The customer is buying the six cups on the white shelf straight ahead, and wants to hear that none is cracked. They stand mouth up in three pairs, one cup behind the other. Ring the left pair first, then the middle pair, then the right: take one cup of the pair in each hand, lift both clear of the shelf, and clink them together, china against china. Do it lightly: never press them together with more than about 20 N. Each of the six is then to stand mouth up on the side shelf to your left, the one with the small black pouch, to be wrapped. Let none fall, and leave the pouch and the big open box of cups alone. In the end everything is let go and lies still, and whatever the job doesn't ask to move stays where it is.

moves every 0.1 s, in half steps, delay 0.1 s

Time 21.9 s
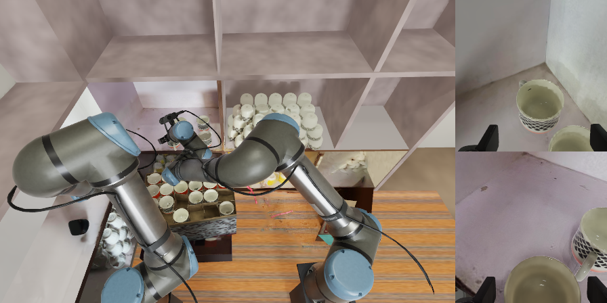C551 R418723453461571559583499556088 L339712410433566533544500590088

hold
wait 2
R500502500500500502460
R500502500498500502460 L500500498
R500500500500502500460 L500498500
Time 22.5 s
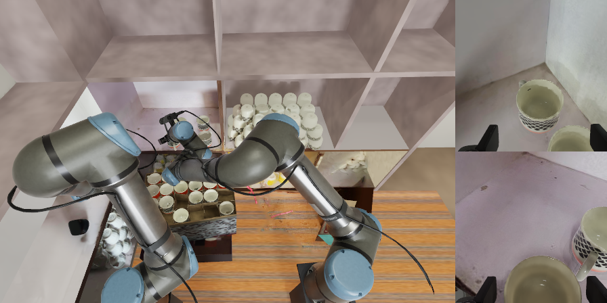C551 R418723453460571559583500556078 L339712410433566533544500590088

R502500498500502500461
R503484494500500500462
R506470491500498500462
R517456467500488500462 L511500508500504500500
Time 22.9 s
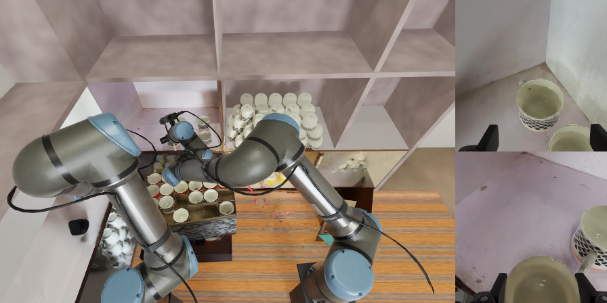C551 R419723452460571558583500556068 L339712410433566533544500590088

R527452446500480500490 L524500515500508500500
R538466410500464502490 L558500536500520498500
R547480395502456500490 L584500549500530498500
R554492378502448500490 L612500565498540498500
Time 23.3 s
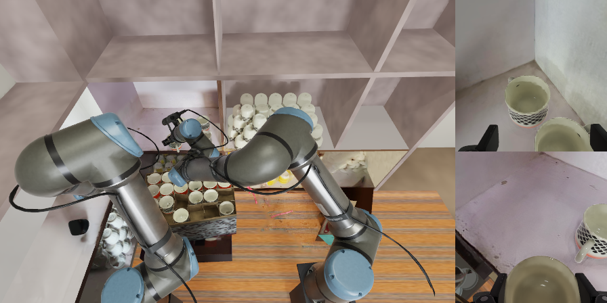C551 R424717441452571551573500568068 L345711414436567538551500586088

R554490378502448500490 L621502568498544498500
R554492378500448502490 L628502574498546498500
R554494378500450502490 L626502573498546498500
R554492378500450502490 L628502574498546500500
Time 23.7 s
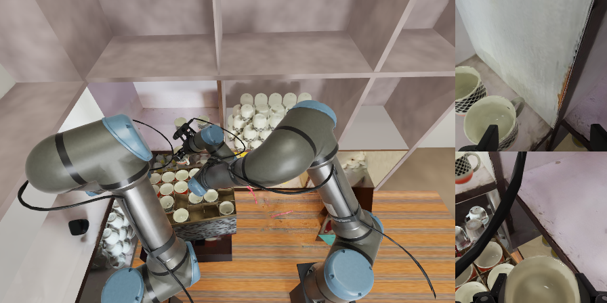C551 R435717416437571530544501590068 L369711428451568555574500567088

R552492380502450500490 L626504573496546499500
R544492399502456500490 L628506574496546499500
R539494416502464500490 L626504575496546497500
R527496446500478500490 L628504574498546498500
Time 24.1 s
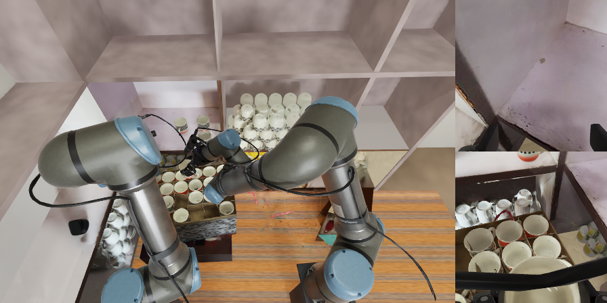C551 R444716396431571512517500599068 L392711441469569565590500543088

R517496463500484500490 L626504573498546498500
R505496485500494500490 L627506572498546500500
R503496494 L623506569496546499500
R500496500 L607506559496540499500
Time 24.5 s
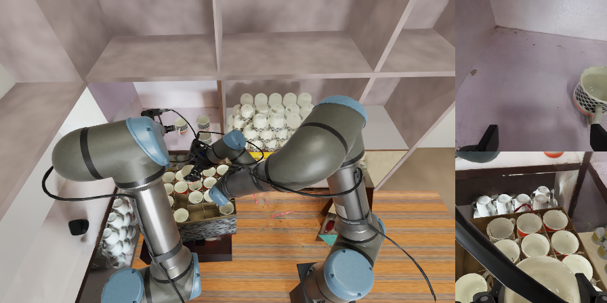C551 R446717392430571507510501599068 L412711453486570571598500519088

R498494500 L590504550498532500500
R498494500 L559506534498520500500
R498496502 L541506522498514500500
L517504509498506500500
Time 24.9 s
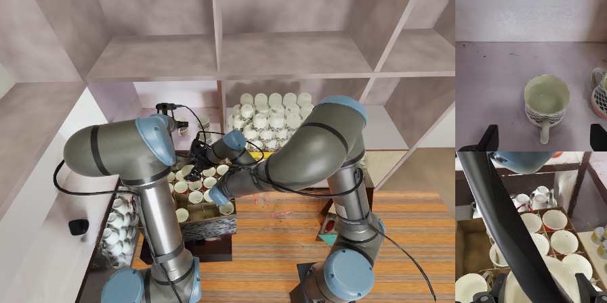C551 R446716392430571507511501599068 L427712461500571571600500500088

L509504504
L502504498
L500504498
L500504500
L500504500
hold
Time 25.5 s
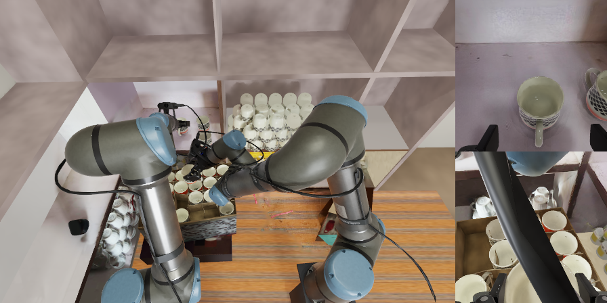C551 R446716392430571507511500599068 L428712462501571571600500499088

hold
hold
L499510514
L501520527
L501540559
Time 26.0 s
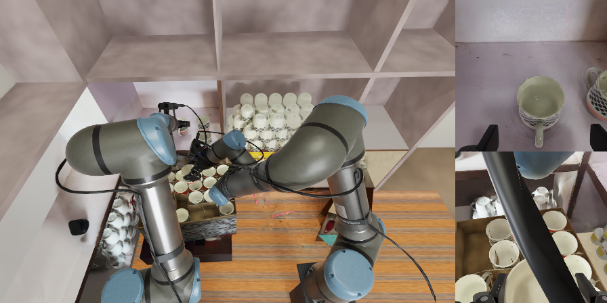C551 R446716392430571507511500599068 L428713463501571571600500499088

L503552578
L501552578
L503542560
L499526535
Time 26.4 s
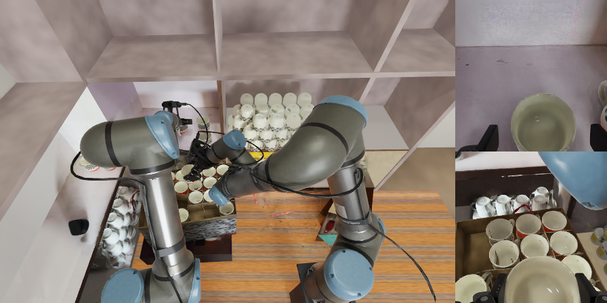C551 R446716392430571507511500599068 L428721475501571571600500499088

L500516522
L501506506
L501502504
hold
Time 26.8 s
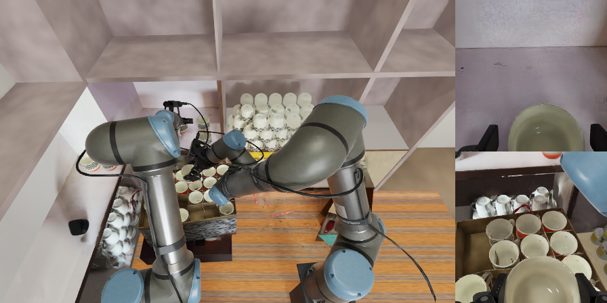C551 R446716392430571507511500599068 L429724479501571571600500499088

hold
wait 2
L500502500500502500460
L500502500500502500460
L500500500500502500460
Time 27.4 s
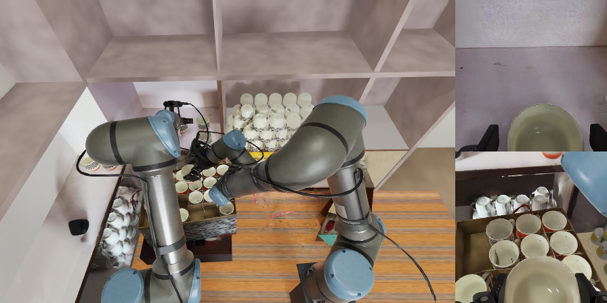C551 R446716392430571507511500599068 L429724479501571571600500498079

L496500499500500500460
L497486495500500500462
L498470491500500500462
L493450464500504500462
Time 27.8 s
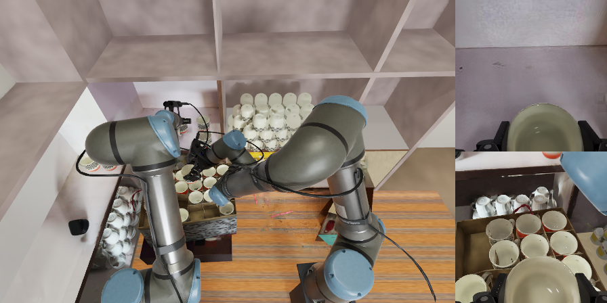C551 R446716392430571507511500599068 L429723479502571570600500498068

L485442442500510500490
L472444401500518500490
L464452381502524500490
L460458360502526500490
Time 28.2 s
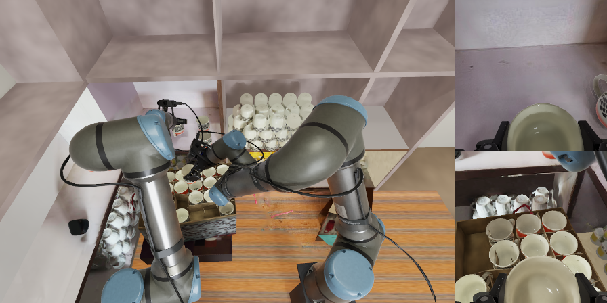C551 R446716392430571507511500599068 L425715467507571570600500491068

L458458361502526500490
R491496496500492500490 L458458359500526500490
R481492494500486502490 L458460359500528500490
R458486498500472502490 L458460357502528500490
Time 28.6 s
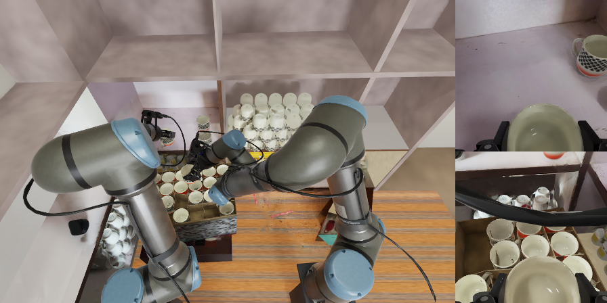C551 R445716392430571506508500600068 L418708441518571568597500475068

R442482503500462500490 L458462357502528500490
R430478525502456500490 L458462361502526500490
R433478542500456500490 L461462366500526500490
R433480574500460500490 L467468388502522500490
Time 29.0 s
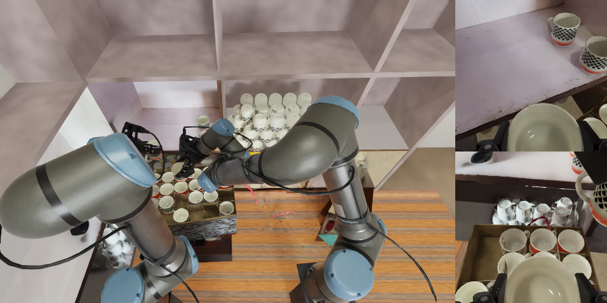C551 R434712393430571490485500599068 L410701416529571564591500459068

R431480593500460500490 L474472405502518500490
R431486582500468500490 L483484440502512500490
R431490560500474500490 L490486457500508500490
R445496520500488500490 L497494483
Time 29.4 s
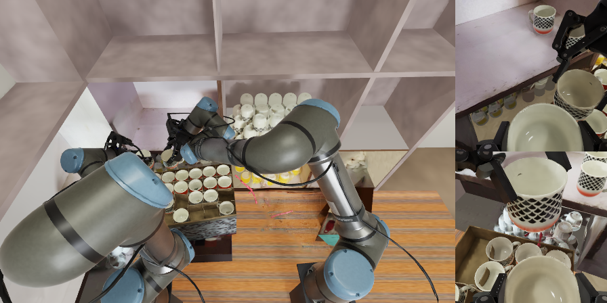C551 R422709408434571474463500593068 L405697400536571561586500449068

R457498502 L500496492
R480502490
R490502498
R500500500
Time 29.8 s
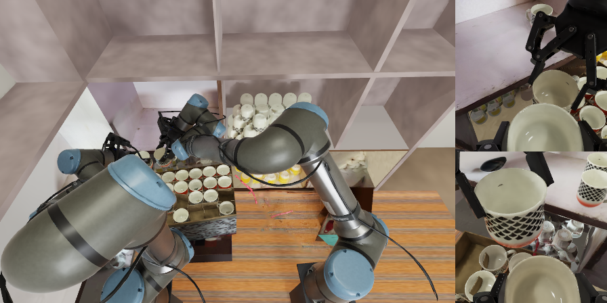C551 R415708409435571472460500592068 L405697399536571560586500449068

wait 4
R496498497 L504500503
R493496495 L507500507
R488496489 L512500511
R486496489 L514500513
R489496492 L508498510
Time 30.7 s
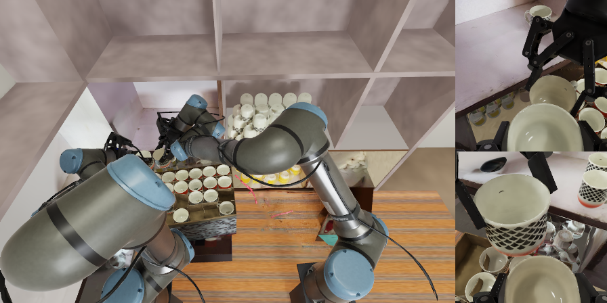C551 R413709408435571471460500592068 L406697400537571560586500448068

R496498497 L503498507
R502496500 L494498497
R507498505 L491500494
R510498510 L486500489
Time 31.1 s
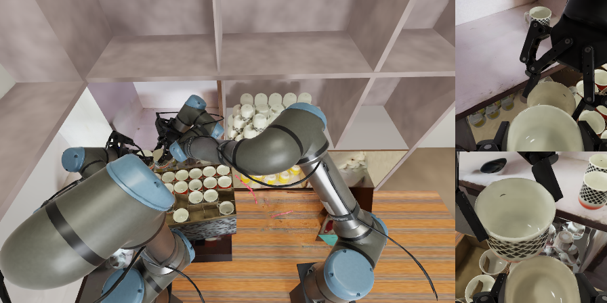C551 R413709407435571472460500592068 L407697400537571560586500448068

R514498513 L488500488
R508496510 L492500490
R503498505 L497500495
hold
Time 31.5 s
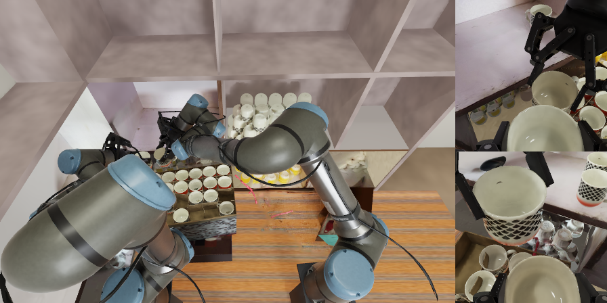C551 R415709409435571472460500592068 L405697399537571560586500448068

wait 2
L487502495500496500490
L475504491502492500490
R488500498 L440512482502482500490
R475502493500504500490 L417518476504474499490
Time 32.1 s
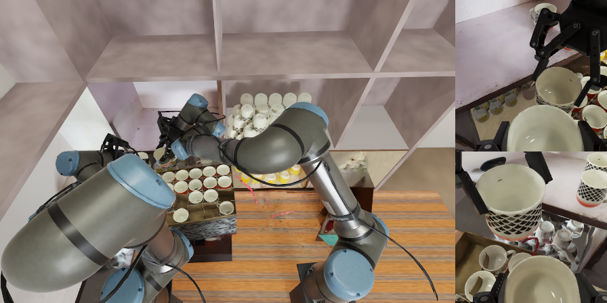C551 R414708409435571472460500592068 L401697398534570563588500452068

R440506484500510500490 L386524466504466499490
R415512475498516498490 L377528462504462499490
R382516467498520498490 L368530458504458499490
R369518462500524500490 L370530458504458499490
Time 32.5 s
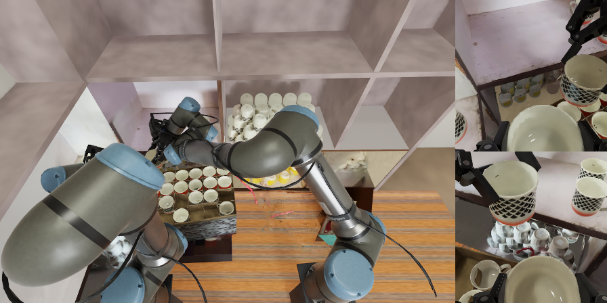C551 R401709405433571477467500595068 L379702391519568570596501474068

R357520460500526500490 L370530458504458499490
R359520460500526500490 L369530460504460499490
R359518462498524498490 L370530458504458499490
R359518462500524500490 L368530458504458499490
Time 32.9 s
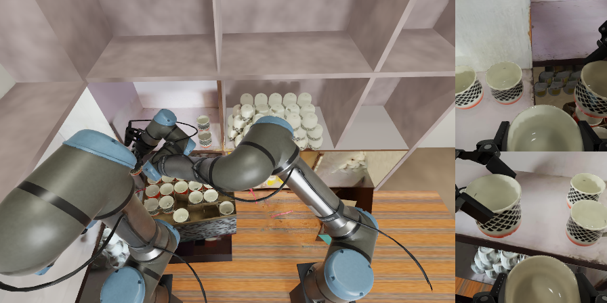C551 R378711399430571487481500598068 L359706385502566575600501496068

R361520463500524500490 L372530457504460499490
R367522462500524500490 L373530459504462499490
R388530468500520498490 L393524465504468501490
R409540474500516498490 L410520472502472500490
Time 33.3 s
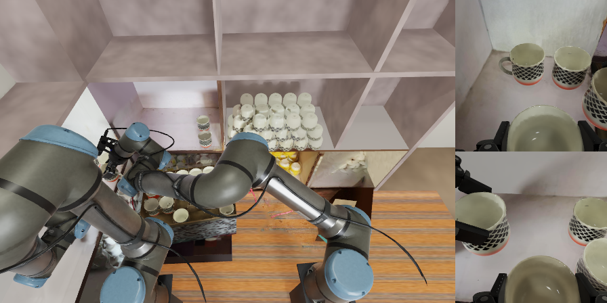C551 R353714393429570497496500600068 L336712377484564575598500521068

R445544487500510500490 L440514482502482502490
R467542492 L458510488500486500490
R488534498 L483504495
R492524498 L491500496
